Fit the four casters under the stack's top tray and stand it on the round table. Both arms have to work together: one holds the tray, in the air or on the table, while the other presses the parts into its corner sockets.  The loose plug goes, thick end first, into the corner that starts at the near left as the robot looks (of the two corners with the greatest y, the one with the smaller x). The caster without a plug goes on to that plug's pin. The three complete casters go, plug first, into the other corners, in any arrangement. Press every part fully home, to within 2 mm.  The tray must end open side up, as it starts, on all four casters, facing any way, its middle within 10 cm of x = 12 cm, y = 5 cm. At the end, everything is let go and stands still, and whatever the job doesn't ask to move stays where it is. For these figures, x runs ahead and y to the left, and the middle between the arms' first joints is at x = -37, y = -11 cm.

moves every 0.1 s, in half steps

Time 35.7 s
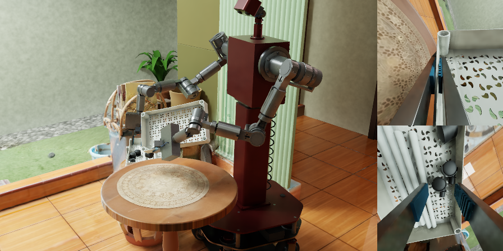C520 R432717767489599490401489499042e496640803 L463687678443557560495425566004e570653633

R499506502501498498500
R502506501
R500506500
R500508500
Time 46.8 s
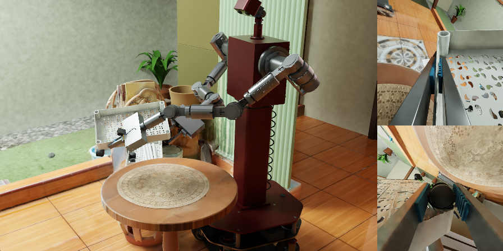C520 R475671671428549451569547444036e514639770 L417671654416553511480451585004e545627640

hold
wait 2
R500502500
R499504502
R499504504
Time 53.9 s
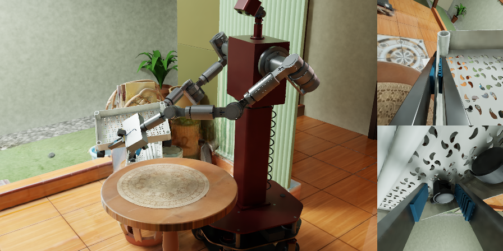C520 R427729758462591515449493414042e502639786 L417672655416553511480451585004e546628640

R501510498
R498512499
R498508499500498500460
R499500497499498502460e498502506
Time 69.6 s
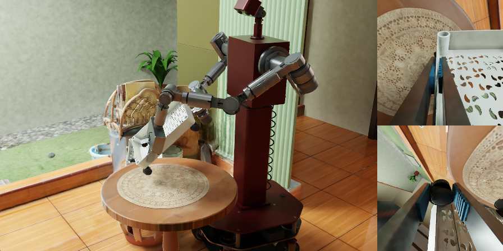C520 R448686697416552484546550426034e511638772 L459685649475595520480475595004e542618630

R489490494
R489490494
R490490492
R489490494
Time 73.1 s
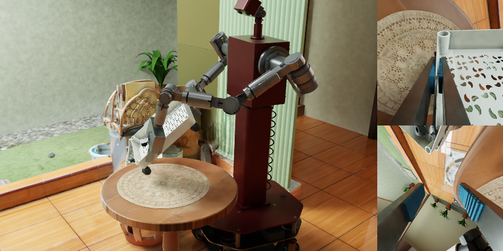C520 R440699711431572493555546430054e506638778 L459684648474595519480475595004e542618630

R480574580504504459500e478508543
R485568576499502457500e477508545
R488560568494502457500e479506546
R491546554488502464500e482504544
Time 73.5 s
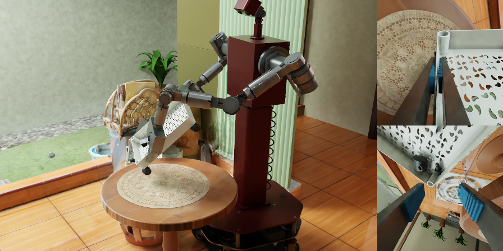C520 R437714726457590492566525429054e502640787 L459685648474595519479475595004e542618630

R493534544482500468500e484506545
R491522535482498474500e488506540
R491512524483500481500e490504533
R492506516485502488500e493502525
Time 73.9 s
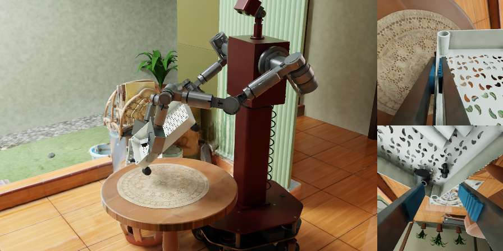C520 R435718733473594480569505428054e499640795 L459685648474595519479475595004e542618630

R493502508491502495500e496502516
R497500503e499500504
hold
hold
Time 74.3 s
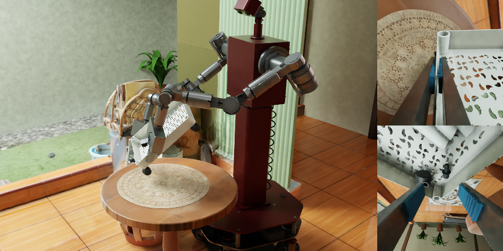C520 R434719734475594478569501427054e499641796 L459685648474595519479475595004e542618630

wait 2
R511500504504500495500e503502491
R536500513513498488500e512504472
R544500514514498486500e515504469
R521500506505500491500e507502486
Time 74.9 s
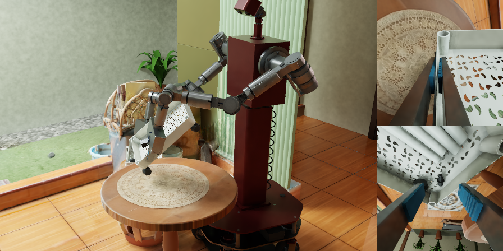C520 R441718735482597484570501428054e501641793 L459685648474595519479475595004e542618630

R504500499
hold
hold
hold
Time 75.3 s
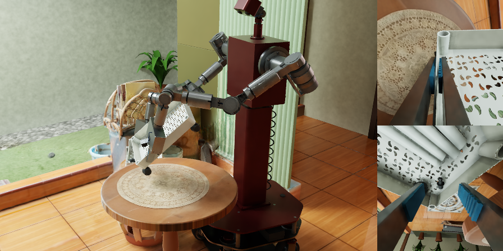C520 R441719736483597485570501428054e501641792 L459685648474595519479475595004e542618630

R500504500500500500462
R498506499500500500462
R498506499500502500485
R500506500
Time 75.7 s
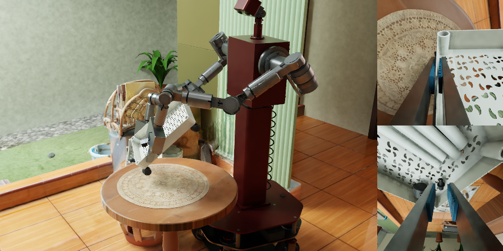C520 R441720736483597485569501428018e501641792 L459685648474595519479475595004e542618630

R500508500
R498508499
R498506499
R498506499
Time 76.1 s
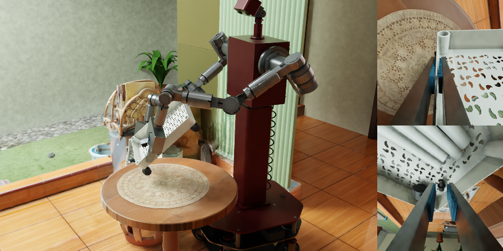C520 R441722736483597485569501427017e501641791 L459685648474595519479475595004e542618630

R500508500
R500504500
hold
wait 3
R499510497
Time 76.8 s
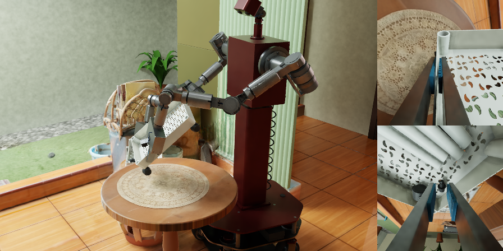C520 R441723736483597485569501427017e501641790 L459685648474595519479475595004e542618630

R499520497
R497522497
R498522495
R499524497
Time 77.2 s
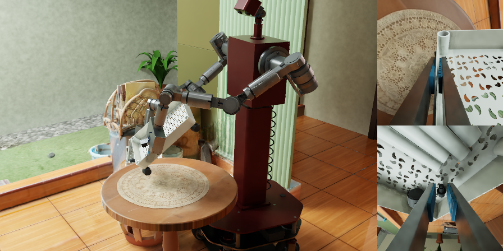C520 R440728736483597485569501427017e502640787 L459685648474595519479475595004e542618630

R499526497
R499516497
R498510499
R498512499
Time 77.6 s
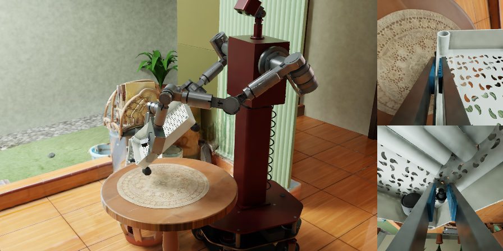C520 R440732735484597485569500428017e503639784 L459685648474595519479475595004e542618630

R500508500500500500483
R501502498499500502483
R500500500499500502493
R500500500500500500493
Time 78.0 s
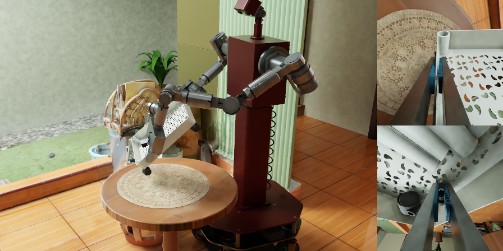C520 R440732734483597484569500428008e503639784 L459685648474595519479475595004e542618630

R499500502500500500493
R499488502
R501476503
R501474503
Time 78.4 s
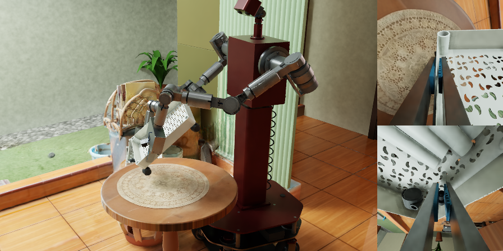C520 R440728734482597484569501428008e502640787 L459685648474595519479475595004e542618630

R501482503
R501482503
R499476502
R499472502e486492516
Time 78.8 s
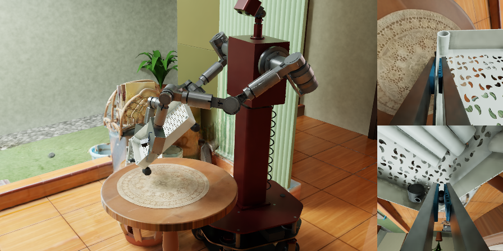C520 R440724735482597484569500428008e501641789 L459685648474595519479475595004e542618630

R500470500e486492516
R499474502
R500476500
R500486500
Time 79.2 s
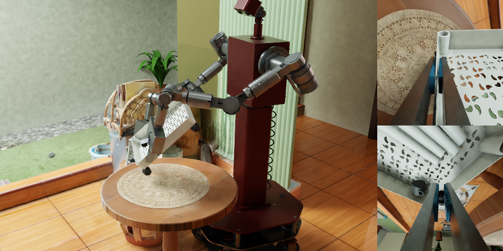C520 R441719735483597484569500428008e500640792 L459685648474595519479475595004e542618630

hold
hold
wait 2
L492504499502496505497e504510499
L469512497508484513497e513528500
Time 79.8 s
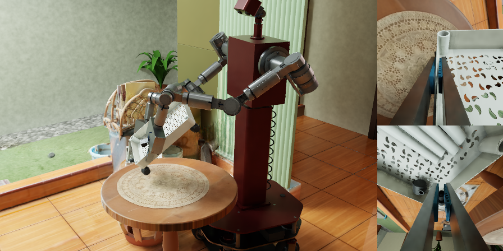C520 R440719735483597484569500428008e500640792 L457685648471593520477473593004e543620630

L444518490515470523497e520542503
L428518480521458531497e529556502
L426518463521452535497e537564503
L437512445521452535497e540562506
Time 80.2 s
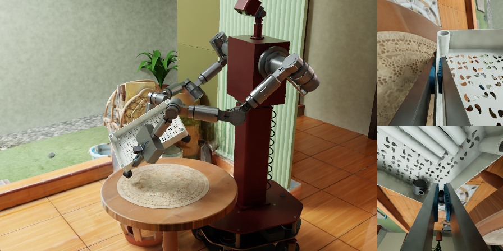C520 R440719735483597484569500428008e500640792 L442688643443580520459452577004e549631631

L453504436520456533497e540556508
L472504441515466524497e534544506
L486500461509480516497e520524503
L497502486504492506497e508510501
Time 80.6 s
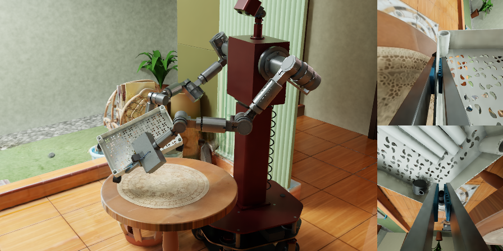C520 R440718735483597484569500428008e500640792 L437689632428568513453438563004e556640631

hold
hold
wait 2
R502496490497498501493e501498498
R504480461488490504493e501502504
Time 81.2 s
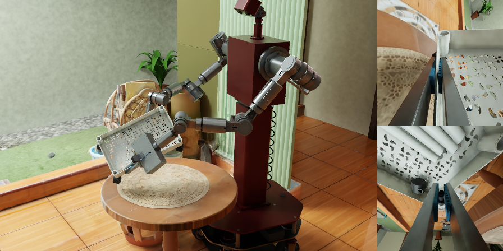C520 R440717733482597482571500429008e500640793 L437690631428568512452438562004e556640631

R510456425476480506493e500504513
R519428396464472510493e500506519
R531404379456466516493e501510526
R544382380453462519493e502512530
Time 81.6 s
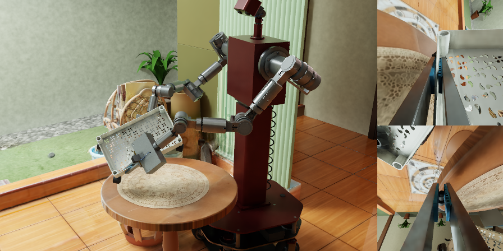C520 R445699709480585451585490449008e500642797 L437690631428568512452438562004e556640631

R559358385450460520493e504512531
R570344400449462522493e504510531
R580342420451464523493e503510533
R579352446456468522493e504508529
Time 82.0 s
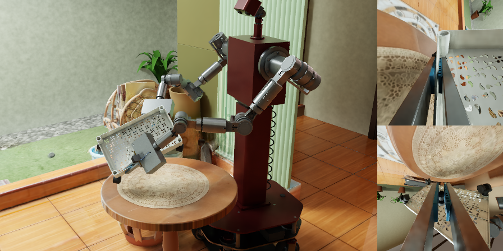C520 R461666689487558419598493479008e500644804 L437690631428568512452438562004e556640631

R574370467463474519493e504508525
R560402481474482514493e502504518
R537444492484490509493e502502511
R513480498494496504493e501502504
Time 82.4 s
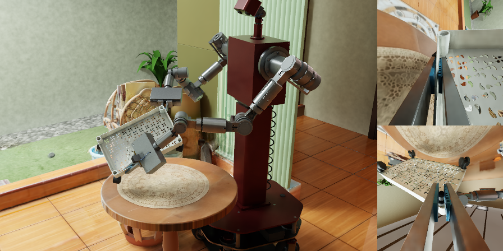C520 R472648685493542409600499492008e501645807 L437690631428568512452438562004e556640631

hold
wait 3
R501500496
R500500494
R500498494499498502493
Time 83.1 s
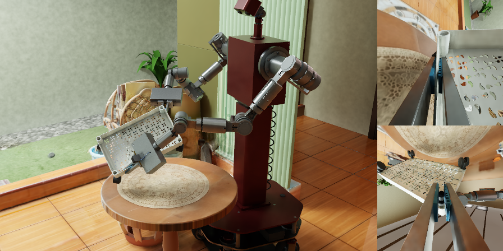C520 R472648685493542409600500492008e501645807 L437690631428568512452438562004e556640631

R501498492
R501498492
R500498494
hold
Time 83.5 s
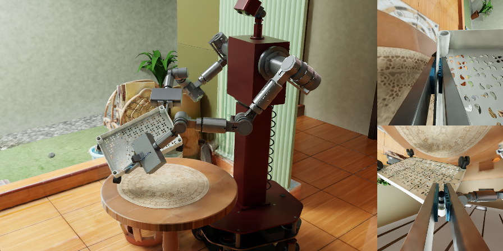C520 R472648683493542409600500493008e501645806 L437690631428568512452438562004e556640631

hold
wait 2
R499498497
R497496497499498502493
R498494495
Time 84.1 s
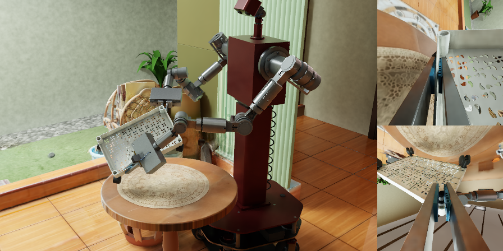C520 R472647683494541409600501493008e500644805 L437690631428568512452438562004e556640631

R499492491
R500490489
R500488487
R500490487
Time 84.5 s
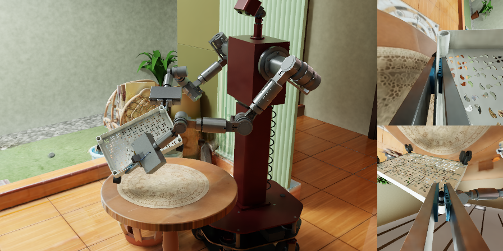C520 R472645680494541409600501494008e499643803 L437690631428568512452438562004e556640631

R500490489
R500490489
R500490489
R500490489
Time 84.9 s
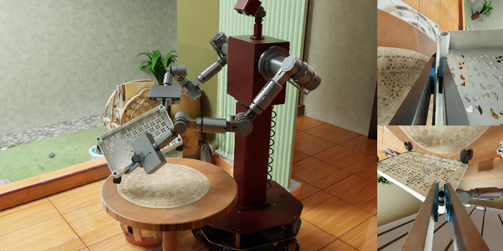C520 R471643678494542409600501494008e498641801 L437690631428568512451437561004e556640631

R500490487
R501494492
hold
hold
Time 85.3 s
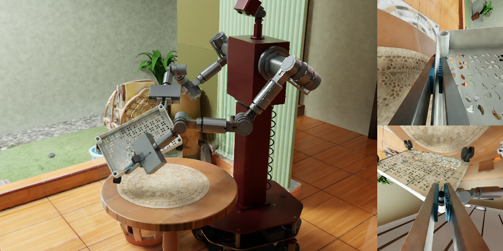C520 R471642677493542409600501493008e498641800 L437690631428568512451437561004e556640631

hold
R499496496
R498492493
R502494494
hold
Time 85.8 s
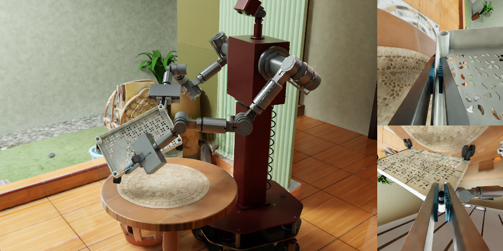C520 R471641676493542409600501493008e497640799 L437690631428568512451437560005e556640631

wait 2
R499502502
R501504504
R501504504
R501504504
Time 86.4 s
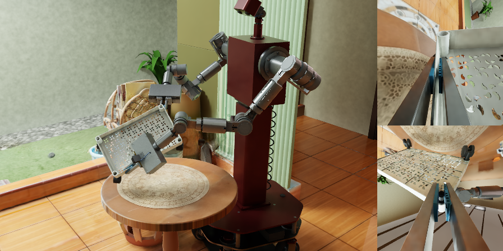C520 R472641677494541409600501494008e497640800 L437690631428568512451437561005e556640631

R500506506
R500506506
R501504504
R500502500500500500531
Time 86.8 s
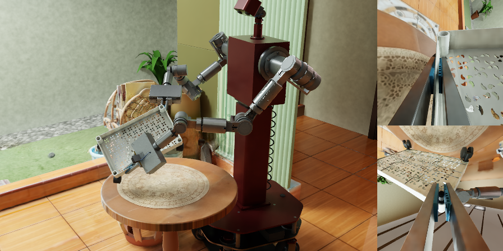C520 R472642678494541409600501494016e498641801 L437690631428568512452438562004e556640631

R500500500500500500531
R500498500498500499514
hold
hold
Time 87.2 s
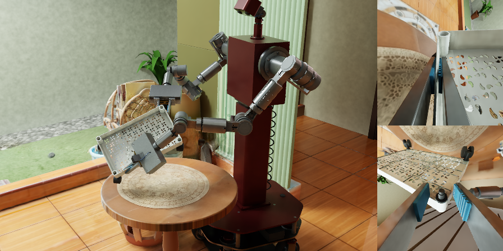C520 R472642678494541409600501494038e498641801 L437690631428568512452438562004e556640631

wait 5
R490506503501504498500e502502501
R469520510501512496500e508508501
R442540519503522492500e518518504
R418560532506532489500e523524506
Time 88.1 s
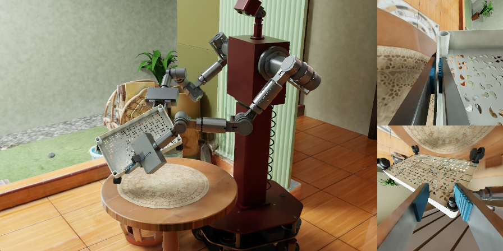C520 R463648680485542410598497482039e501644801 L437690631428568512452438562004e556640631

R403578550507540488500e531530509
R396598569507544488500e540536512
R399616585511546487500e544536514
R408630601514548486500e548536513
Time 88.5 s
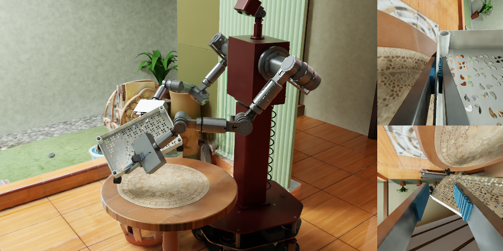C520 R440671698460551424585490449039e509651804 L437690631428568512452438562004e556640631

R426634611515548488500e551534517
R444638620517544489500e553532517
R464634623516538491500e553528517
R479622618518534492500e550524516
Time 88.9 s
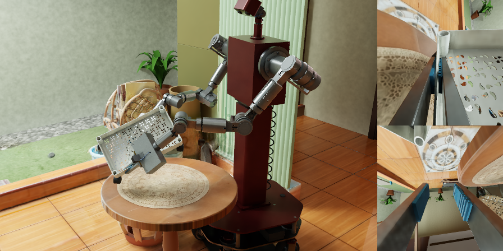C520 R429700724443563447563492423039e520658808 L437690631428568512452438562004e556640631

R494606604517528493500e543518511
R505588587513522494500e538516512
R507564564510514497500e528510510
R506536536507508498500e515506505
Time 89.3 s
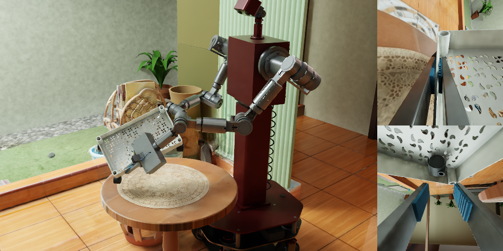C520 R429717741439569461551497414039e527661810 L437690631428568512452438562004e556640631

R504512512e506502502
hold
hold
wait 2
R498504499
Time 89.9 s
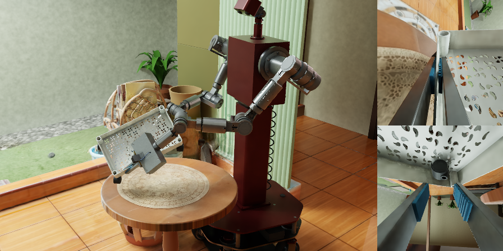C520 R429718742439569462550498414039e528661810 L437690631428568512452438562004e556640631

R498506499
R498506499
R498506499
R499506497
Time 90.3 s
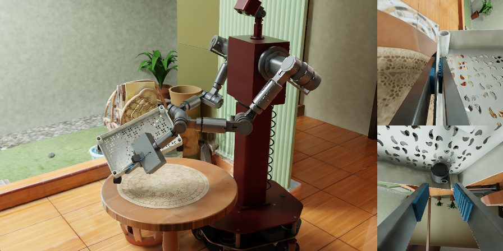C520 R429719742439570462550498414039e528661809 L437690631428568512452438562004e556640631

R499506497
R498506499
R498508499
R499508497
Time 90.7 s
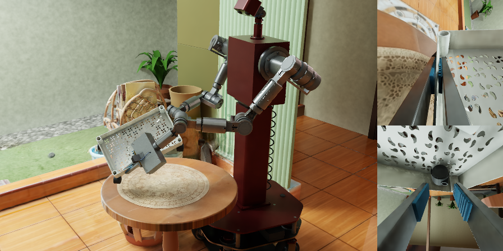C520 R429721741439570462550498414039e527661809 L437690631428568512452438562004e556640631

R499506497
hold
hold
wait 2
R496508499
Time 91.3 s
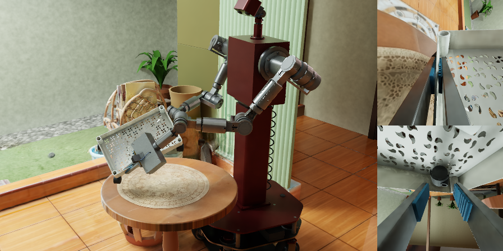C520 R429722741439570462550498414039e527661808 L437690631428568512452438562004e556640631

R492516497
R491520497
R489520496
R489520494
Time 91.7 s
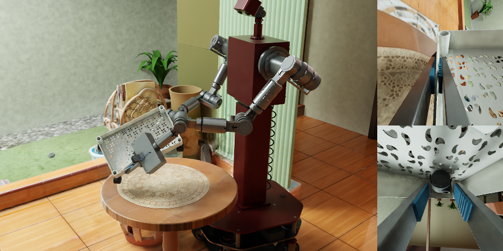C520 R427726740439570462551498414039e525660806 L437690631428568512452438562004e556640631

R493524495
R497516497
R497512497
R496512499
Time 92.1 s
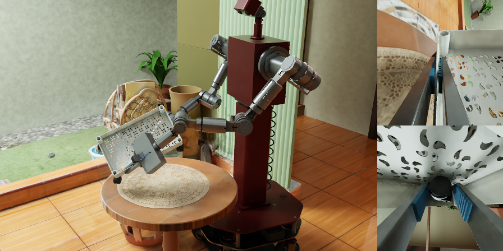C520 R426730739439570462551498414039e524659804 L437690631428568512452438562004e556640631

R498506499499502502461
R499500497499502502461
R501500498500500500465
R500500500500500500465
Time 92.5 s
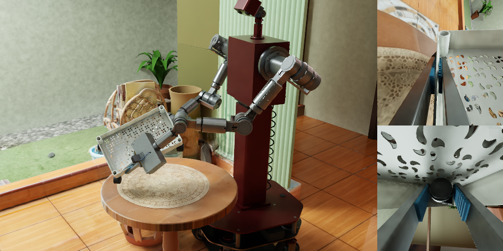C520 R425730739438569463550498413036e525659803 L437690631428568512452438562004e556640631

R500500500502500501465
R503490503
R507478505
R507474505
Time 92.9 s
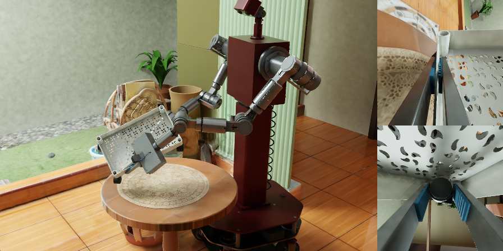C520 R425726739437568463550498413036e525660804 L437690631428568512452438562004e556640631

R505484504
R501482503
R502474501
R500472500
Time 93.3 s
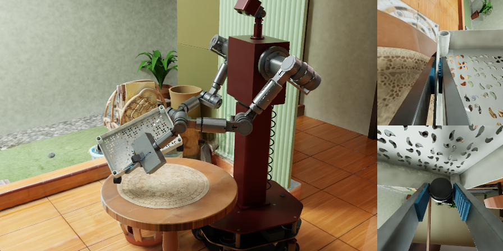C520 R426721739437568463550498413036e526660806 L437690631428568512452438562004e556640631

R499474502
R500474500
R500476500
R500488500
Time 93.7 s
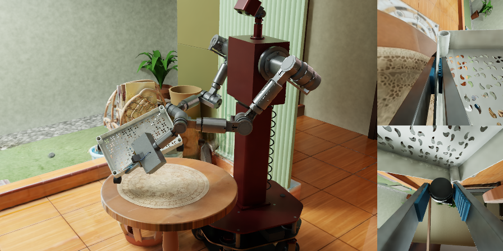C520 R426716739437568463550498413036e526660807 L437690631428568512452438562004e556640631

R499498502
hold
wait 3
L498498499493504502497e498498499
L495494502478510503497e497498503
